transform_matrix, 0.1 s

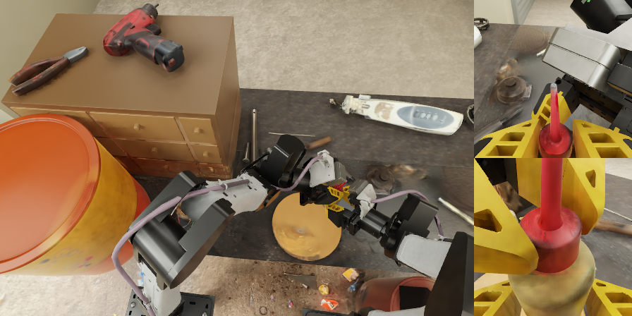R 303 -177 129, 58 73 -35, 76 -64 -8, 41. L 311 -172 186, 0 -95 -32, -100 -2 6, 23. Camera 69 8 811, 43 11 -89, 12 -99 -7
right matrix: 0.281 0.762 0.583 0.303 0.217 -0.642 0.735 -0.177 0.935 -0.080 -0.346 0.129; gripper: 0.041
left matrix: 0.068 -0.998 0.002 0.311 -0.321 -0.024 -0.947 -0.172 0.945 0.064 -0.322 0.186; gripper: 0.023

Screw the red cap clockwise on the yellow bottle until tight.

right matrix: 0.170 0.843 0.510 0.306 0.243 -0.537 0.808 -0.176 0.955 -0.014 -0.296 0.137; gripper: 0.031
left matrix: -0.021 -0.992 -0.125 0.307 -0.305 0.125 -0.944 -0.172 0.952 0.018 -0.305 0.188; gripper: 0.017
